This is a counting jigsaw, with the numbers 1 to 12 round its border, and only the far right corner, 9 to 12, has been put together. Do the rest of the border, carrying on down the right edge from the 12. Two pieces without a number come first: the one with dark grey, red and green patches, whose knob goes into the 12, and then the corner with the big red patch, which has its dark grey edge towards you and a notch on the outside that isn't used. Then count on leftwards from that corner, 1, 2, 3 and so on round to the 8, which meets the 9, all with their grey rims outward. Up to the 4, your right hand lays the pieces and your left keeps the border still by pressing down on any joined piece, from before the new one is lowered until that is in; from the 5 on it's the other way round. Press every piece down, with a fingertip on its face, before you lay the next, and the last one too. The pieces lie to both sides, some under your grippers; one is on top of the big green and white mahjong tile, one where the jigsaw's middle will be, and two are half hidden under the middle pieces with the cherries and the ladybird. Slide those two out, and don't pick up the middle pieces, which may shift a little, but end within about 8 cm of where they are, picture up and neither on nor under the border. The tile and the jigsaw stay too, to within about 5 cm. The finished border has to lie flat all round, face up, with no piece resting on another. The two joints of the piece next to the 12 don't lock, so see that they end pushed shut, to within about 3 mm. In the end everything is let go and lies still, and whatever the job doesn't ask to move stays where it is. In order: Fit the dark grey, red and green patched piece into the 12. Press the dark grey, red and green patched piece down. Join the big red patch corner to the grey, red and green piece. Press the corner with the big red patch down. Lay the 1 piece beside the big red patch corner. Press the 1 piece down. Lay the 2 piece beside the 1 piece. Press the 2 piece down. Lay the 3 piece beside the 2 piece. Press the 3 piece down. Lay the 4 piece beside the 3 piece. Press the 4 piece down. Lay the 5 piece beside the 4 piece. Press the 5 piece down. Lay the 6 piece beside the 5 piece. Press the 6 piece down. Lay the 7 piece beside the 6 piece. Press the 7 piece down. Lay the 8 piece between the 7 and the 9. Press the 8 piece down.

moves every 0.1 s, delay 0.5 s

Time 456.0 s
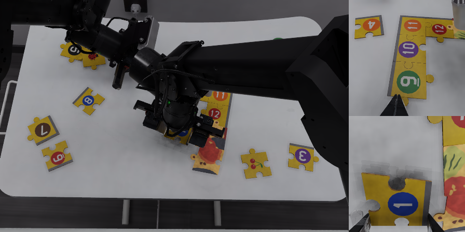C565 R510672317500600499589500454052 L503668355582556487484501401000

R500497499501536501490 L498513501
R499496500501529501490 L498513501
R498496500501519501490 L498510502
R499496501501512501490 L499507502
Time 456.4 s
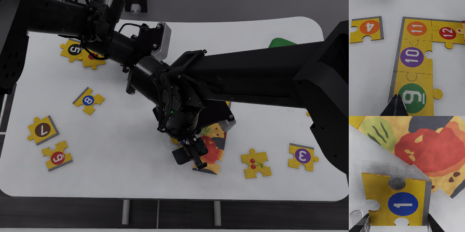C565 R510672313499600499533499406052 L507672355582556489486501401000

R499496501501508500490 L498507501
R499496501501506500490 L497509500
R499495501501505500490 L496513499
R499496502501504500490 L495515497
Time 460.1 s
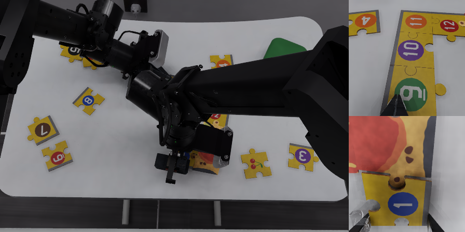C565 R509676310498600501480500402052 L507676355584553488485502401000

R500504500 L495511500500498506500
R500504500 L495511500500498505500
R500503500 L495512500500499506500
R501503500 L495511500500499506500
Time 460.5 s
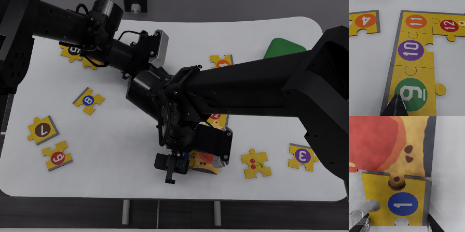C565 R509676310498600501480500402052 L507676355584553489485502401000

R501502500 L495511500500498506500
R501502499 L495512500500498506500
R501502499 L495512500500498506500
R501502499 L495511500500499506500
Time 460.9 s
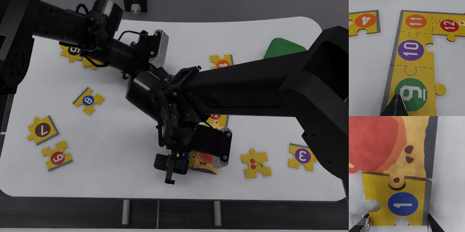C565 R509677310498600501480500402052 L507676355584553489485502401000

L495511500500499506500
L495512500500498506500
L495512500500498505500
L495511500500499505500
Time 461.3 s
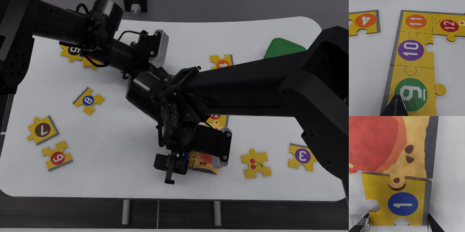C565 R508677310498600501480500402052 L507676355584553489485502401000

L495511500500499506500
L495511500500498506500
L495512500500498506500
L495512500500498506500
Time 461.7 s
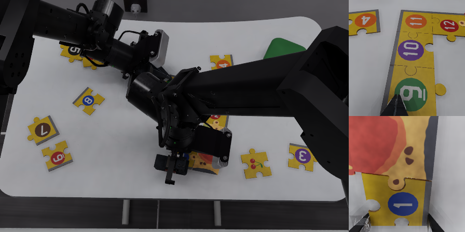C565 R509677310498600500480500402052 L507676355584553488485502401000

L495511500500499506500
L495511500500499506500
R500499500500500500515 L495511500500498506500
R500498500500500500515 L495511500500498505500
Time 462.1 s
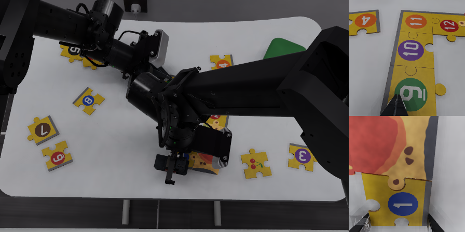C565 R509677310498600501480500402052 L507676355584553488485502401000

R500498500500500500511 L495512500500499505500
R500498501 L495511500500499506500
R500492501 L495511500500498506500
R500486501 L495512500500498506500
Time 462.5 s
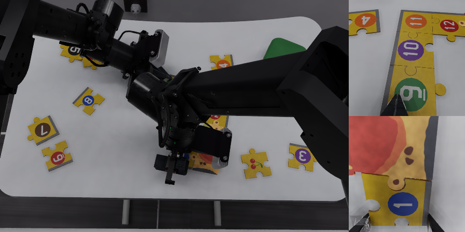C565 R509677310498600501480500402054 L507676355584553488485502401000

R503487500 L495512500500498506500
R507490500 L495511500500499506500
R513496498 L495511500500499506500
R513496499501500500500 L495512499500498506500
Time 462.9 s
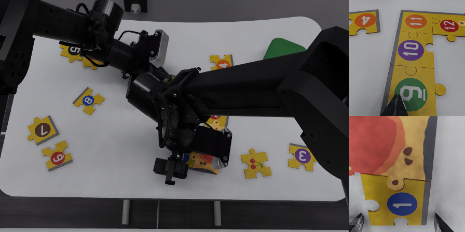C565 R509677310499600500480500402066 L507676355584553488485502401000

R509499500501499500460 L495511500500498505500
R506501501501499500460 L495511500500499505500
R503503501501499500460 L495511500500499506500
R500504502501499501467 L495511500500499506500
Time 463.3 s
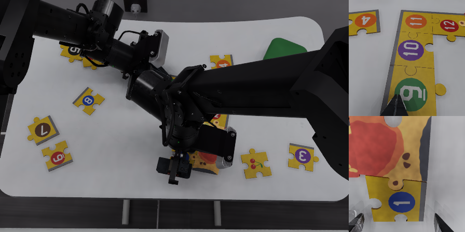C565 R510675309499600500479500402066 L507676355584553488485502401000

R498505502501499501479 L495512500500498505500
R499507501 L495512500500498505500
R501506500 L495511500500498505500
R502508499 L495511500500499506500
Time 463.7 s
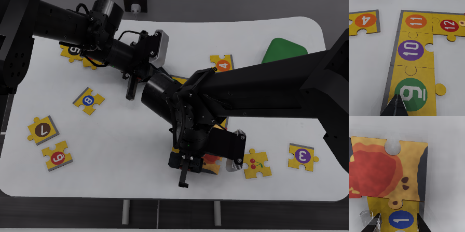C565 R515676308500600500479500402027 L507676355584553489485502401000

R503510498 L495511500500499506500
R503510498 L495512500500498506500
R503510498 L495511500500498506500
R503510498 L495511500500498506500
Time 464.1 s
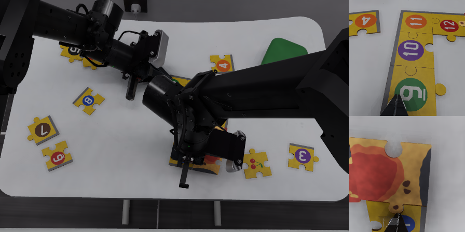C565 R515677308500600500479500402000 L507676355584553489485502401000

R503510498 L495512500500499506500
R503510498 L495512500500499506500
R503510498 L495511500500498506500
R503510498 L495511500500498506500
